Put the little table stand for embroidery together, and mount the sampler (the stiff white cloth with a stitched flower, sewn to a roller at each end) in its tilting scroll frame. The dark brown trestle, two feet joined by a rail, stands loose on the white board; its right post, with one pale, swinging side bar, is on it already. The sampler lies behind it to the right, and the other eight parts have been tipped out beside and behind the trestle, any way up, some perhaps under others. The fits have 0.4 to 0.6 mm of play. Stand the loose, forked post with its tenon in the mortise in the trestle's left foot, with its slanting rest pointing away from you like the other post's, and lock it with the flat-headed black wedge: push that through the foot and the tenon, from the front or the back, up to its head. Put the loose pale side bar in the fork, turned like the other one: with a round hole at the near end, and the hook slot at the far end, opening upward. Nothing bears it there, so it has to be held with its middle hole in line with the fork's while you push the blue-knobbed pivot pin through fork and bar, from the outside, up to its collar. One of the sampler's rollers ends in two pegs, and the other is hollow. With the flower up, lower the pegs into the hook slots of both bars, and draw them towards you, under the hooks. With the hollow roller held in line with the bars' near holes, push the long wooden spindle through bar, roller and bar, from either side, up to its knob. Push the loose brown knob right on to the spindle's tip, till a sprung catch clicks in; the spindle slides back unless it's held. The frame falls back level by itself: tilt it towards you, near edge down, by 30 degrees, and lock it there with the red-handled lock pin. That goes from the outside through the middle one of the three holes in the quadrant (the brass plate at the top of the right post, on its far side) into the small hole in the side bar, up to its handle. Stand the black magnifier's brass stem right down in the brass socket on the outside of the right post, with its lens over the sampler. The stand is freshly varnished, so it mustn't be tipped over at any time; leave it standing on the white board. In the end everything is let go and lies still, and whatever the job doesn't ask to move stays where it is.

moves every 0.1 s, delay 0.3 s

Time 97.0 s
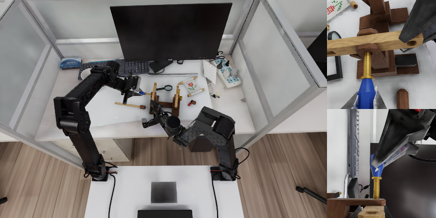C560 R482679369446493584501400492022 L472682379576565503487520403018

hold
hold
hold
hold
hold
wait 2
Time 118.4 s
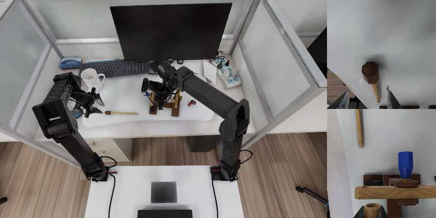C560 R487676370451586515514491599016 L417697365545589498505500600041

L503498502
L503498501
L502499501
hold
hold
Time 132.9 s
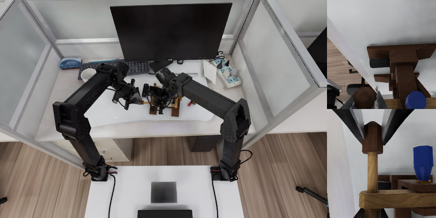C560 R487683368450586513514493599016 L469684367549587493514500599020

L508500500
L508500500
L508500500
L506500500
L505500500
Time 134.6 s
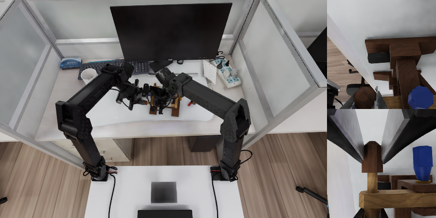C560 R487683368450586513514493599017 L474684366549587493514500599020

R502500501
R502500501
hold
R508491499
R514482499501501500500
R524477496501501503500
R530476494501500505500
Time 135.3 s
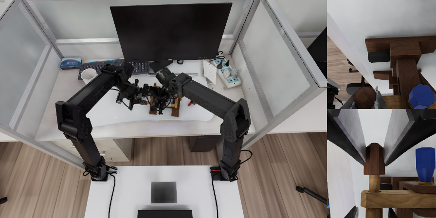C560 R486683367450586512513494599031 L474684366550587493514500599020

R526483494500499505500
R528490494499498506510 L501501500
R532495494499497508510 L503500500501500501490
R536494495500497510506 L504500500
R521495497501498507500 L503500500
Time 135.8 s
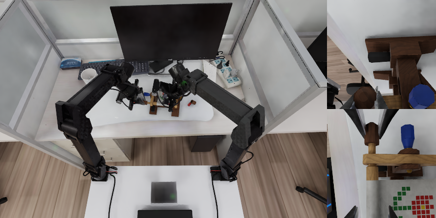C560 R498674366445583514515493599033 L474684366550587493514500599020

R520498499501497508500 L504501500
R526502500501497511500 L505501500
R536503503501497512500 L506501500
R520499501502497509500 L505501500
R519503502501496509500 L505501500
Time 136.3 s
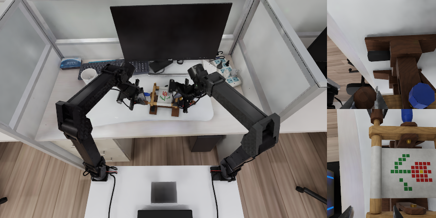C560 R512674364436576512514496599040 L475684366549587493514500599020

R524508504500496511500 L505501500
R533513508500497512500 L506501500
R519509503500496508500 L505501500
R515510504500496508500 L506501500
R518514508500496510500 L506501500
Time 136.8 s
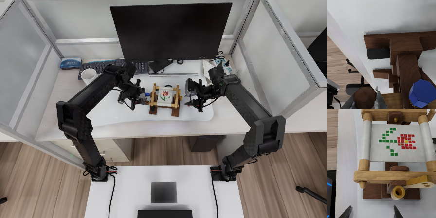C560 R526676368425565512513497599040 L477684366549587493514500599020

R526520513499497512500 L507501500
R515512507500497509500 L506501500
R512511508501497509500 L504501500
R512513511501497509500 L503501500
R515518512499498509500 L503501501
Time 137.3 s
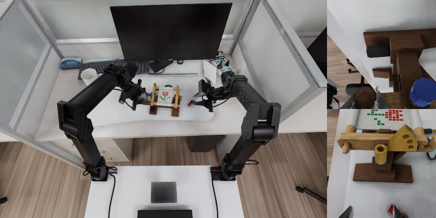C560 R537684372417554509510499599040 L478684366549587493514500599020

R511514509499498507500 L503501501
R505505504500499506500
R503504503500499505500
R502505504499500505500
R503507504498500504500
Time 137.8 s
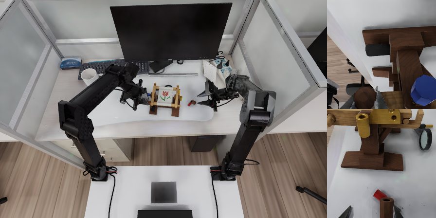C560 R543691378411546507507499600040 L479684366549587493514500599020

R503505503499500504500
R502503503499500504500
R502503502498500504500
R502503502498500504500
R502503502498500504500
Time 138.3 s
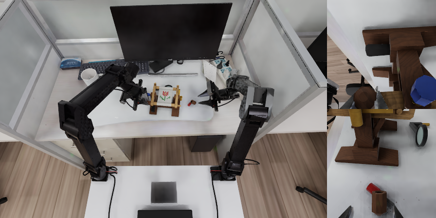C560 R544694380410542506506498600040 L479684366549587493514500599020

R501501500499500503500
hold
R498498498
R498498498498501502500
R498498498498501502500
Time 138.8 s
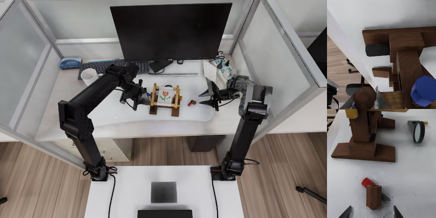C560 R546696382409540506506498600040 L479684366549587493514500599020

R499498499
hold
hold
hold
hold
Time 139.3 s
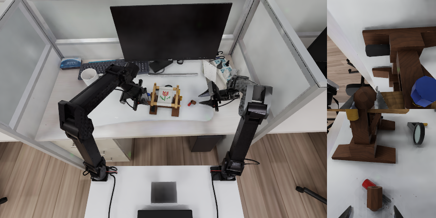C560 R545696382408539506506498600040 L479684366549587493514500599020

R493506500
R488510500
R488510501
R490508502
R492507503
R493507503
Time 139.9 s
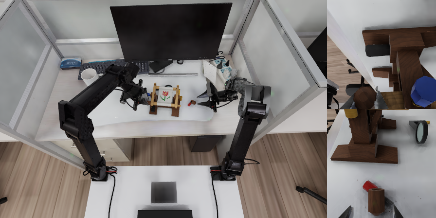C560 R543699381408538506506500600040 L479684366549587493514500599020

R493506502
R494506501500499500500
R494506502
R494506502
R495507502
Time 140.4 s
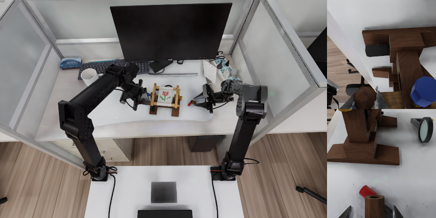C560 R539702381408539506506500600040 L479684366549587493514500599020

R497505501
R499504501
R500503500
R500502500
R500502501501500501468
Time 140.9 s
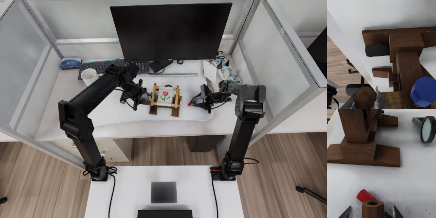C560 R538703382408539505506500600040 L479684366549587493514500599020

R500502501501500501468
R500502501500500500480
R500502500500500499489
R500502500500500499489
R500502500500500499489
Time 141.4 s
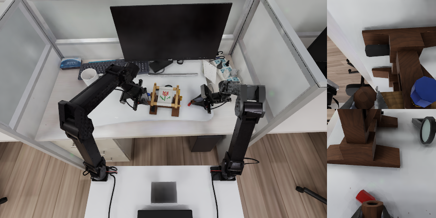C560 R537703382408538506506500600020 L479684366549587493514500599020

hold
R500502500
hold
R501502500
hold
hold
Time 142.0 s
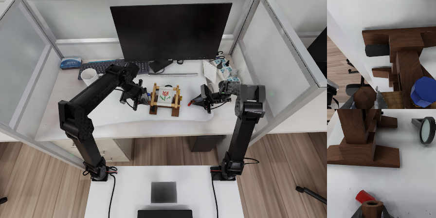C560 R537703382407537506506500600019 L479684366549587493514500599020

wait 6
R500492499
R500482499
R498473496500501497490
R494463493500502498490
R489466487499503492490
R486473481498503487490
R485478479498503484490
R485480479498504483490
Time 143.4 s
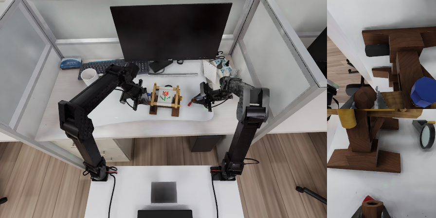C560 R537696380412547506506499600019 L479684366549587493514499599020

R486481478497504483490
R486481478497504484490
R490486485497503490490
R490487488498503493490
R489488489498503493490
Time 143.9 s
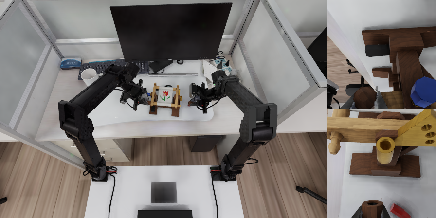C560 R532689370432573508510498600019 L479684366549587493514499599020

R487486488499501494490
R489488490499501496490
R491491492499501498490
R489491495
R488491496499500502490
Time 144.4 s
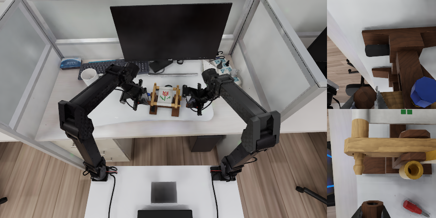C560 R528686365447585509513498599019 L479684366549587493514499599020

R488491496499500502490
R488491496499500501490
R490492496
R492494497499500503490
R494495497499500504490
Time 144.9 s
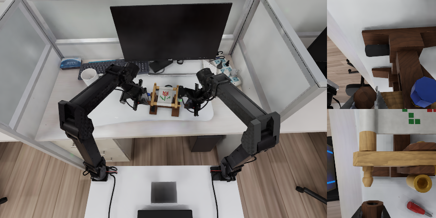C560 R526685364452587509514497599019 L479684366549587493514499599020

R494495498499499504490
R494495498499499504490
R494495498499499504490
R495495498499499504490
R496496498499499503490
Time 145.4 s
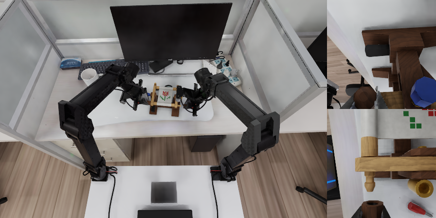C560 R525684364454588509514497599019 L479684366549587493514499599020

R498497499
hold
hold
hold
hold
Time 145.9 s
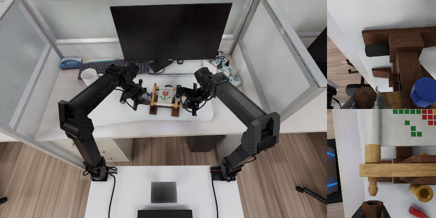C560 R523683363451587508514498599019 L479684366549587493514499599020

R498500500
R496501501
R495501501
R494501501
R494500502
R494500503
R496500503
R497500502
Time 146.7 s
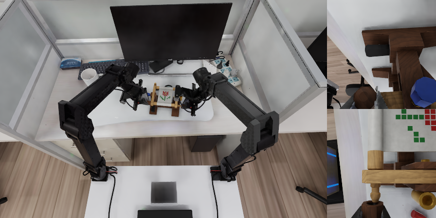C560 R522683363451587507513499599019 L479684366549587493514499599020

R498500501
R498500501
R498499501
R498499501
R499500501
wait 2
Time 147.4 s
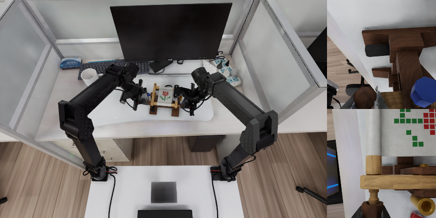C560 R521683363451587508514499599019 L479684366549587493514499599020

hold
R498500501
R497500501500499499490
R496500501
R496500500
R496500500
R495499501
R495499501
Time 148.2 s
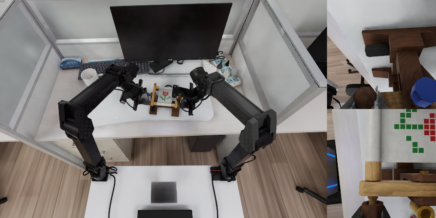C560 R519683364451587507512499599019 L479684366549587493514499599020

R496499501
R498499500
hold
hold
hold
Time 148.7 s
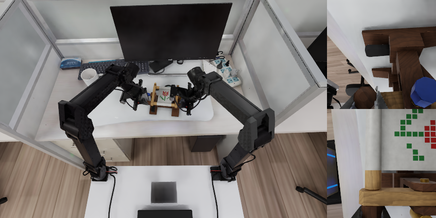C560 R517683364452587507513499599019 L479684366549587493514500599020

hold
hold
R499499500500500501517
R499499500500500501517
R499500500500500500513
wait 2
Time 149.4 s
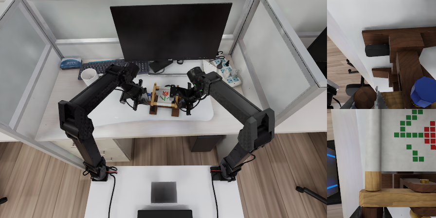C560 R517683364452587507513499599022 L479684366549587493514500599020

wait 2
R506493501
R512485500
R515481498
R517481495
R511490494486521500500 L500503500
R506497495474541502500 L500506500
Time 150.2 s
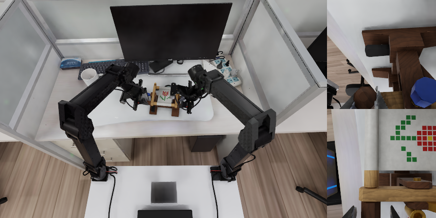C560 R518679365451587509513498599035 L479684366549587493514500599020

R504502496467555503500 L500509501
R503502497465558503500 L501510501
R503502497465559504500 L501511502
R503502498465559504500 L501511503
R503502498465559504500 L500510504
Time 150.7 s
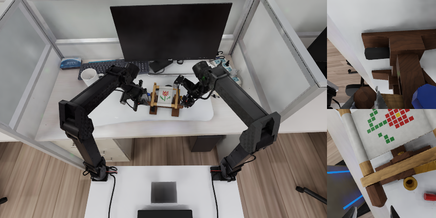C560 R522676364452587508549519585035 L479685366549587494514499599020

R503501498465559503500 L500509504
R503502499465559503500 L500506502
R504502499465559503500 L500503501
R518505495473538496500
R532508491481516489500
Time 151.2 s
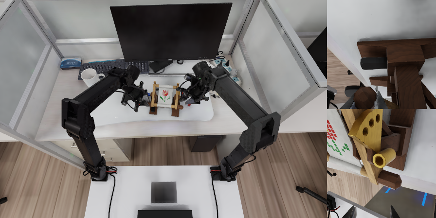C560 R523676360453588505587548488035 L479690367549587493514500599020

R537518499484503484500
R534525508485499482500
R525522508489498486500
R518521511491497488500
R513521518492498489500
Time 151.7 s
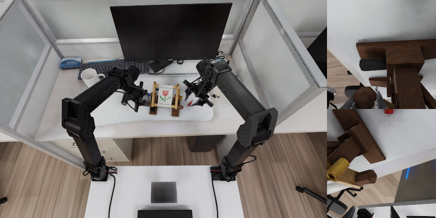C560 R530678360462592494575527440035 L479690367549587494514500599020

R512525521491498489500
R512519514492498491500
R510514510494499493500
R508511508495499494500
R507511507496499494500
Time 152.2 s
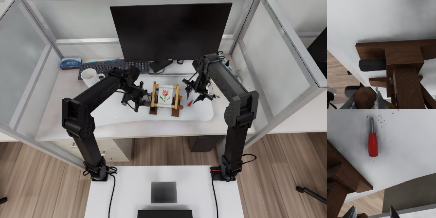C560 R535688369476595481580509441035 L479690367549587494514499599020

R507509505496499494500
R508507503496499495500
R508506502496500495500
R507506501496500495500
R507506501496500496500
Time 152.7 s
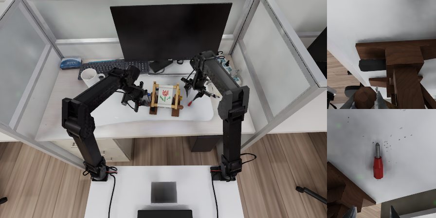C560 R536692375480595477581503441035 L479690367549587494514499599020

R507506501496499496500
R507505499497499496500
R508503497498500496500
R508501496498500497500
R507501496498500497500
